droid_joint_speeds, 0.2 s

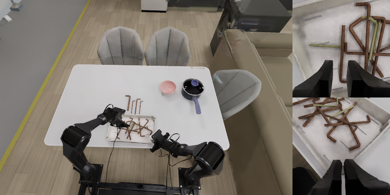R joints 46 86 -15 1 -21 -2, 203 -80 54, 48 50 -72, 72 -69 0, 2. L joints -25 99 -55 0 44 -8, 282 157 58, 11 -4 -99, -32 -95 0, 20. Camera -140 -42 1045, 56 2 -83, 4 -100 0

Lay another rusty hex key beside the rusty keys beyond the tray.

[0.00, 0.00, 0.00, 0.00, 0.00, 0.00, 0.97, 0.00, 0.06, 0.06, -0.01, -0.13, 0.01, 0.76]
